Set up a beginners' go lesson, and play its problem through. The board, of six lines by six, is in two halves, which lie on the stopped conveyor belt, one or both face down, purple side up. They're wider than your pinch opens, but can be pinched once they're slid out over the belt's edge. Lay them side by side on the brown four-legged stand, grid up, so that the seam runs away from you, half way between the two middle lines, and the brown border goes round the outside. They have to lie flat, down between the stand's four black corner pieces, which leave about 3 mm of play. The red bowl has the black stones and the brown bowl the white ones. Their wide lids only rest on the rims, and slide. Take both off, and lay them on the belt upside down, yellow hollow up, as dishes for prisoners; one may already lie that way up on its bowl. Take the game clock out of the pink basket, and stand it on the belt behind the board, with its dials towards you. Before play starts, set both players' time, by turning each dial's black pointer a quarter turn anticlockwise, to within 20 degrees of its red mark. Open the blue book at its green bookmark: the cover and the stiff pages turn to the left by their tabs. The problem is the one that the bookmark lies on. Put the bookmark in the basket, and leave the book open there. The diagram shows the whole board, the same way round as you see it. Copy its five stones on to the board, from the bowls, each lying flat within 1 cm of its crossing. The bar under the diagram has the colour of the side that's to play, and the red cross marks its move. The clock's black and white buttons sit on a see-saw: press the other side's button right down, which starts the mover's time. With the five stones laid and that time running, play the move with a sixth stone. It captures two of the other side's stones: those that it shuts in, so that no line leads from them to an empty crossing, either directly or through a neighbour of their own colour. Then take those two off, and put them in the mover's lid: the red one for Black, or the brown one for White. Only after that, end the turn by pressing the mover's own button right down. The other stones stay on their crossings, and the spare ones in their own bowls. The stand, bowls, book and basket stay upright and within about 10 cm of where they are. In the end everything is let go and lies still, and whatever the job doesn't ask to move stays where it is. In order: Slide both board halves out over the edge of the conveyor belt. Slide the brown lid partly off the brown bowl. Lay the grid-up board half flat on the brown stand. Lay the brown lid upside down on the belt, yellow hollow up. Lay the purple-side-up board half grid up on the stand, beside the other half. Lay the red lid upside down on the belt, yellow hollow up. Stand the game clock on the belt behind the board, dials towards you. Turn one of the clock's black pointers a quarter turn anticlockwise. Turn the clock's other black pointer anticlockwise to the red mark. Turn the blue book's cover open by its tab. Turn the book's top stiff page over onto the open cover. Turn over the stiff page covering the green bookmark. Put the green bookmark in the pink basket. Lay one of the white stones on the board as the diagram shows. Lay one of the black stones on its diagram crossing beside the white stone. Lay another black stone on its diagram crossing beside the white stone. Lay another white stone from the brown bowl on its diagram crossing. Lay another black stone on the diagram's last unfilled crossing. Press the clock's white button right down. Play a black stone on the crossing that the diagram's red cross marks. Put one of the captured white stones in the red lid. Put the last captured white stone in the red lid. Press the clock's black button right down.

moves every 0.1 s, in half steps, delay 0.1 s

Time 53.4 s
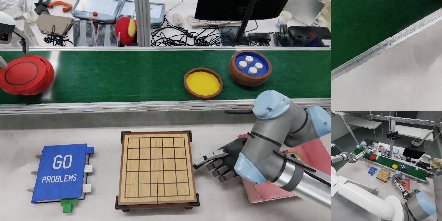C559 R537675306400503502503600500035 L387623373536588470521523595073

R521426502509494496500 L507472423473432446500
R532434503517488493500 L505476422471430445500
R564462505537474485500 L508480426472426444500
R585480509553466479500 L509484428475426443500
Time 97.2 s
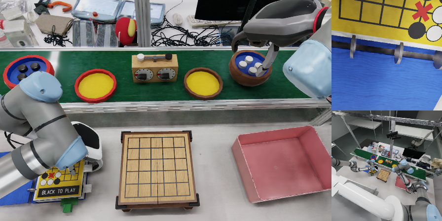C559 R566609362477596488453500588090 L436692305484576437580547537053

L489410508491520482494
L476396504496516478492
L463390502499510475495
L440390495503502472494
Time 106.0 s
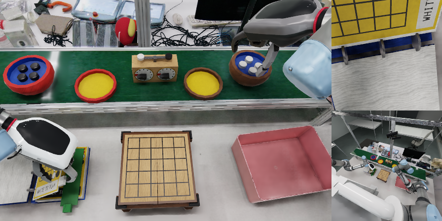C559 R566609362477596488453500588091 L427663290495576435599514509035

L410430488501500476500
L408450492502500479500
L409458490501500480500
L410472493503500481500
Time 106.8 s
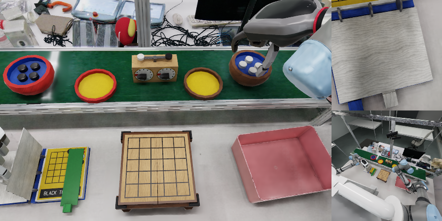C559 R566609362477596488453500588091 L395648286512577437599488505033

L421510492505522485500
L404528490504516482505
L392542488504510482505
L389566489501504489505
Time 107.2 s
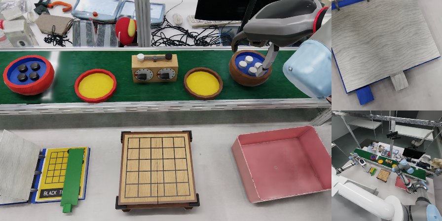C559 R566609362477596488453500588091 L379651285513577438597478492033

L395578490
L414590493501500494506
L427594495502500487506
L448594496503500481508
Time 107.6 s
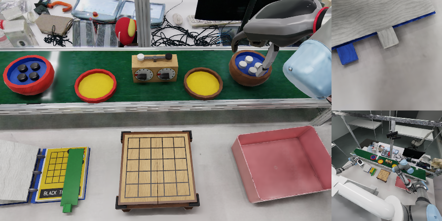C559 R566609362477596488453500588091 L361666283516577438596473491033

L461590498501500480508
L476582499502500483509
L482578500501500485508
L493566501502500487508
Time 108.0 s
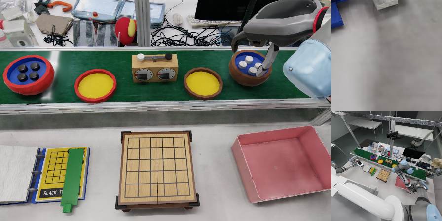C559 R566609362477596488453500588091 L354682282525575439592462491038

L497560501501500489507
L495544502501500494507
L487536500502500496506
L474516498501500498505
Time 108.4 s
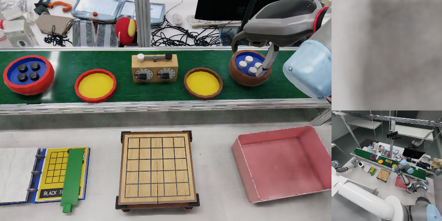C559 R566609362477596488453500588091 L352693282529574439590457491041

L465504498500500500505
L473468500500500500505
L487442503500500500505
L500434500501502498505
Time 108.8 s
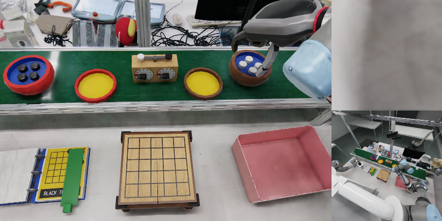C559 R566609362477596488453500588091 L347691282529574439590457491042

L499446502500500500505
L500470500500500500505
L499486502500500500505
L499500502500500500505
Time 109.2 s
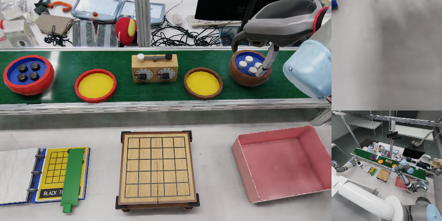C559 R566609362477596488453500588091 L347683282529574439590457491042

L501500503500500500505
L502498501500500500505
L500500500500500500505
hold
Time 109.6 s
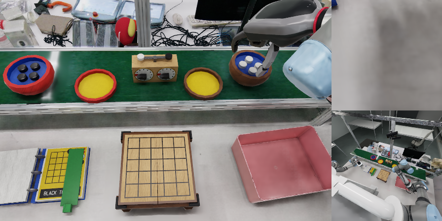C559 R566609362477596488453500588091 L347683282529574439590457491042

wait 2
R489506495498496499500 L507490513502494501500
R478512487498494499500 L513480522501490503500
R445530466496486500500 L532452552503478508500
R424540451495482502500 L543434571504468511500
R398554436492476503495 L555410592506460510500
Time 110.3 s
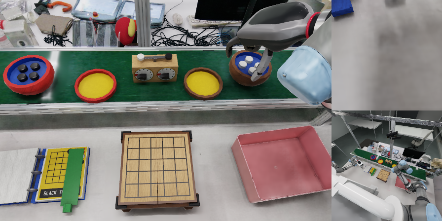C559 R561612359478596485448502586091 L351678288532575442591460498042

R390558429492474503495 L554404598509456509500
R381562425492472503494 L555394606511456505500
R384562424492472503500 L553390605513456504500
R383564426492472503500 L548386605513456502500
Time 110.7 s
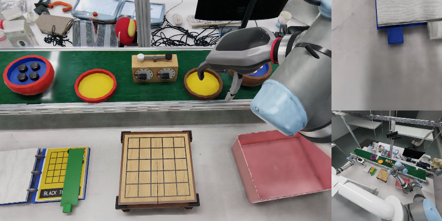C559 R541623346479595476435505576088 L361660306542580457591464522042

R386564425492474503500 L544382600514456503500
R383564426492474503494 L539380591512454504500
R384564424492472503494 L538382581510454507500
R383564426492472503500 L530394564505454512500
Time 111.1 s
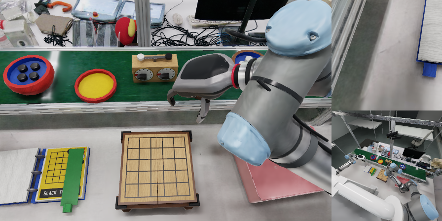C559 R520635332482593468423507564081 L369639324550583477582463544042

R383562426492472503500 L528402552504458515500
R383562426491474504494 L525414539500460518500
R383562426491472504494 L526420533497462519500
R386564425492472503500 L525428526494464521500
